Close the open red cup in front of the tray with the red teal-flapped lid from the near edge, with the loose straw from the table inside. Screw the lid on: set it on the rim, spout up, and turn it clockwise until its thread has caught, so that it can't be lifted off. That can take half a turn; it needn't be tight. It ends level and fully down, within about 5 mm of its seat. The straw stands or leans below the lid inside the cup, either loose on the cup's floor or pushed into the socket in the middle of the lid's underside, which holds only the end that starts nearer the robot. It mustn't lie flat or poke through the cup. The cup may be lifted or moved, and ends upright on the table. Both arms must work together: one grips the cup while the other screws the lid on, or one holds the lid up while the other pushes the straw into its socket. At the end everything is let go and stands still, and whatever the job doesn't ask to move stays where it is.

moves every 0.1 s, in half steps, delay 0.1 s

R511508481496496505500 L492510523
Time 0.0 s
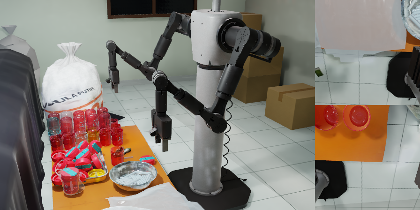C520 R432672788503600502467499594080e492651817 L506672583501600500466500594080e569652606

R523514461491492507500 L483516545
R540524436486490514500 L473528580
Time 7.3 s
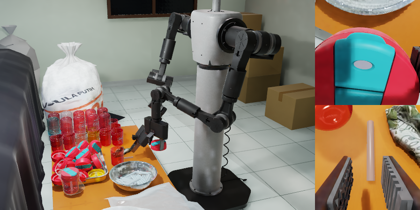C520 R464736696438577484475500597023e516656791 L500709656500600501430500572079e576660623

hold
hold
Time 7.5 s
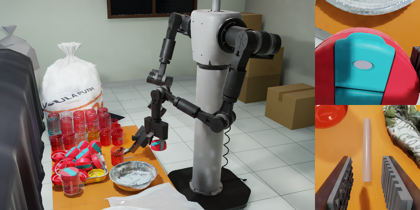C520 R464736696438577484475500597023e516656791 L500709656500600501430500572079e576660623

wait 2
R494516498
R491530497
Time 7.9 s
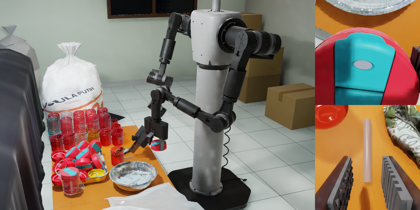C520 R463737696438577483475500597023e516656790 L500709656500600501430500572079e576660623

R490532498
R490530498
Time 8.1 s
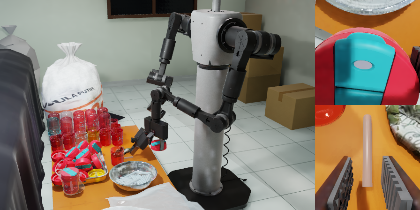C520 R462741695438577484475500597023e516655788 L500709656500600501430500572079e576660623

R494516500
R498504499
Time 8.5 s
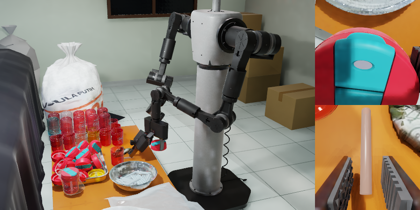C520 R461743695438577484475500597023e516655787 L500709656500600501430500572079e576660623

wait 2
R498506499
R496510499
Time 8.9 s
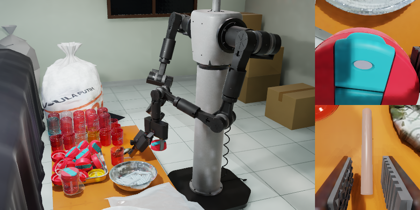C520 R461743695438577484475500597023e516655787 L500709656500600501430500572079e576660623

R498508499500500500484
R500502500500500500484
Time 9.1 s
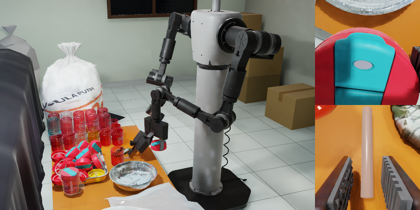C520 R461744695438577484475500597012e516655786 L500709656500600501430500572079e576660623

R500500500500500500495
hold
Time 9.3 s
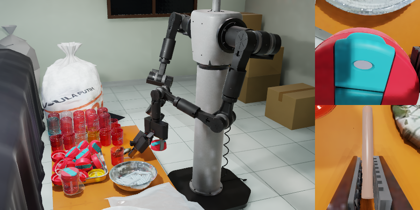C520 R461744695438577484475500597009e516655786 L500709656500600501430500572079e576660623

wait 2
R506478500508492503500
R510458502516484504500
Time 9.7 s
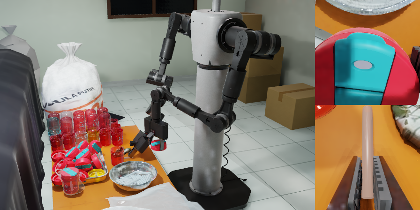C520 R461743696438577485473497596009e516655787 L500709656500600501430500572079e576660623

R516428502521472506500
R519408505527464508500
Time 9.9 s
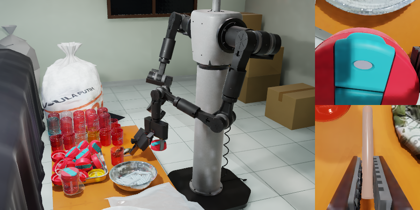C520 R464735695439577485463489592009e514655789 L500709656500600501430500572079e576660623

R519400505531458509500
R518398504533456510500
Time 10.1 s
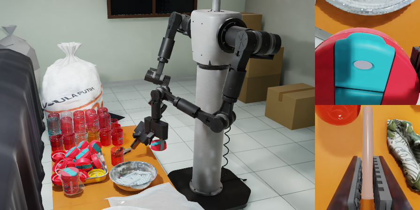C520 R467725696439578484450477584009e509654792 L500709656500600501430500572079e576660623

R505418498537446509500
R493442489543436510500
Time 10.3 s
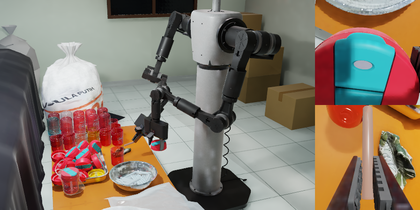C520 R469716695440578483435465568009e503651793 L500709656500600501430500572079e576660623

R480462486547430511500e434460495
R475474482545426510500e436458494
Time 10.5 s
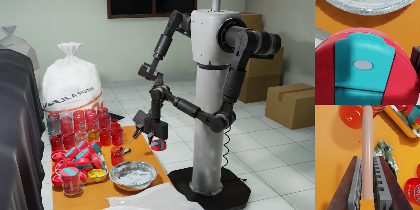C520 R467713694442579482422452540009e497647793 L500709656500600501430500572079e576660623

R475482482545426512500
R472480483544426514500
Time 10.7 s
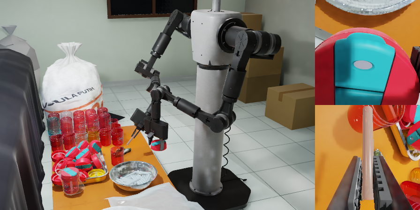C520 R466711692445581478417445508009e490642792 L500709656500600501430500572079e576660623

R472480483542426513500
R470480483542424513500
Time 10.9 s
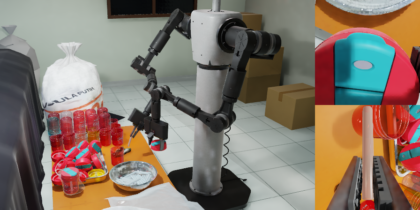C520 R464710690448582476421443475009e483636791 L500709656500600501430500572079e576660623

R470480483541424517500
R470480483538424518500
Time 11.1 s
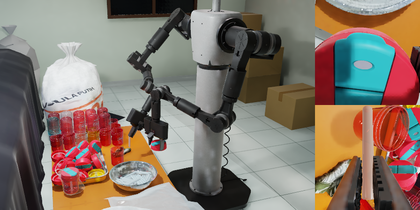C520 R462708689451583474436446445009e477630790 L500709656500600501430500572079e576660623

R472482483538422518500
R472480483538422518500e463446491
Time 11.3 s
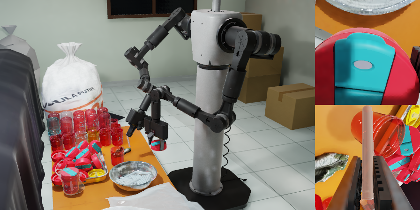C520 R460707688454584472460452422009e472624789 L500709656500600501430500572079e576660623

R472480483535422519500e467450492
R475482482532422518500
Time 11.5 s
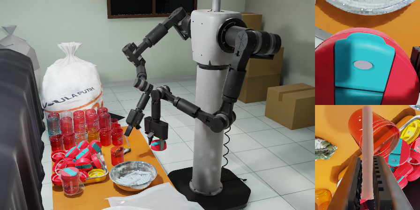C520 R458706686457585470489462408009e469618788 L500709656500600501430500572079e576660623

R474482484531422520500
R472480483530422522500
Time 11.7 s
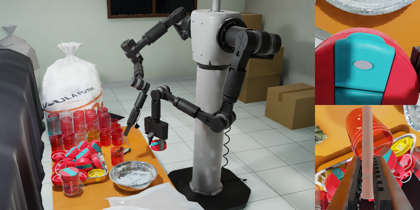C520 R456704684461586468520474406009e465612786 L500709656500600501430500572079e576660623

R474482484528424523500
R473482486526428522500
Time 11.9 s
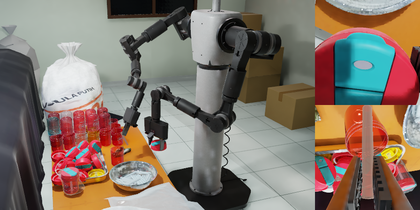C520 R454703682464587465549486414009e463606785 L500709656500600501430500572079e576660623

R480488491517448517500e491474497
R486490493510468512500e496488501
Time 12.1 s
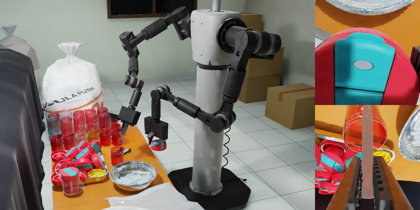C520 R452701680466587464569497428009e461603784 L500709656500600501430500572079e576660623

R496498499505484504500
hold
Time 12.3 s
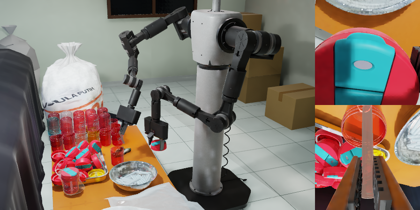C520 R452701680466587463572499431009e461602784 L500709656500600501430500572079e576660623

hold
hold
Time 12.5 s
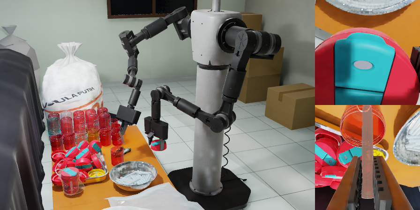C520 R452701680467587463573499431009e461602784 L500709656500600501430500572079e576660623

hold
R482504485
R465510472
R462534469
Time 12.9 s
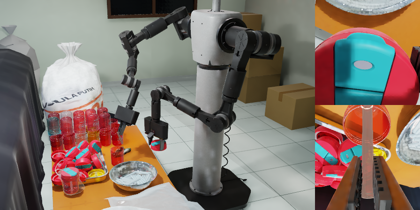C520 R446702678466587464572500431009e462603782 L500709656500600501430500572079e576660623

R466556471
R486574486
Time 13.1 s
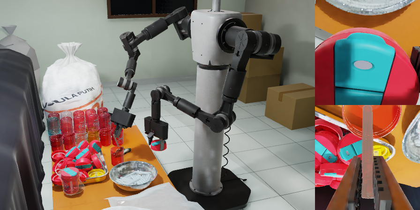C520 R442707675466587463573500431009e465606779 L500709656500600501430500572079e576660623

R503582499
R509578503e540558489
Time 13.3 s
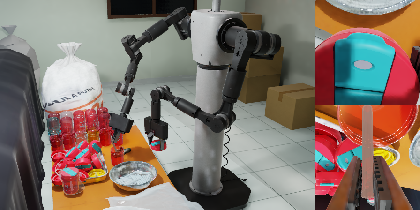C520 R442715674466586463572499431009e469611777 L500709656500600501430500572079e576660623

R509572503e542556490
R510558502
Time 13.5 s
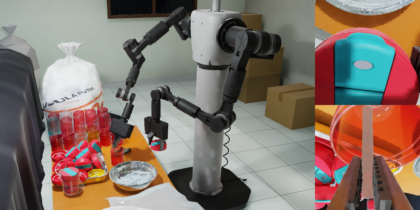C520 R442722675466586463573500431009e472615776 L500709656500600501430500572079e576660623

R508546501
R504524499500502500509
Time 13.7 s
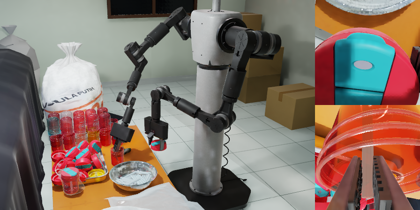C520 R443727675466587463572499431009e475618775 L500709656500600501430500572079e576660623

R503508499500502500509
R503502499
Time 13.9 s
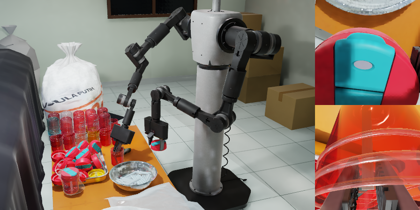C520 R443728675466587464572499430017e476619774 L500709656500600501430500572079e576660623

hold
hold
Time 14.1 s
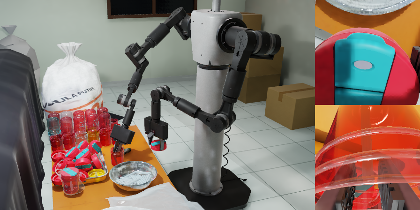C520 R443728675466587464572499430017e476619774 L500709656500600501430500572079e576660623

hold
R507476509
R515450516
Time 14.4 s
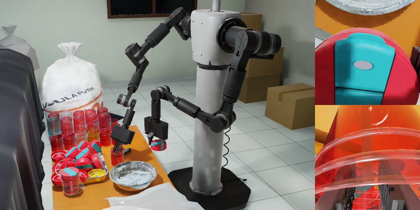C520 R445727675466587464572499430017e474618776 L500709656500600501430500572079e576660623

R528440527490498509515
R531444543482498519515e461504590
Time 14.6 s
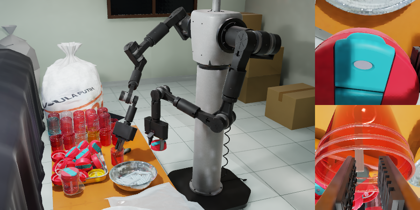C520 R447719676463584461571498430027e471617781 L500709656500600501430500572079e576660623

R536488547472496530533e495550596
R537528545462500535528
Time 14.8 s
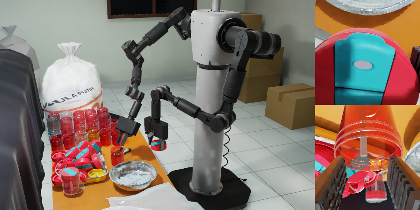C520 R449715680454575452572499430047e470621790 L500709656500600501430500572079e576660623

R534574534470498529527
R524598517477498523513
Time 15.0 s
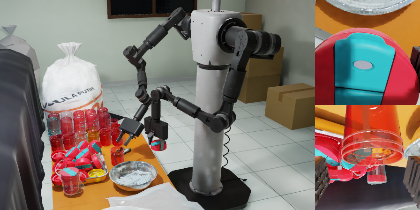C520 R452721684446561443572500431069e475631796 L500709656500600501430500572079e576660623

R514584509482500515511
R517564506488500510506
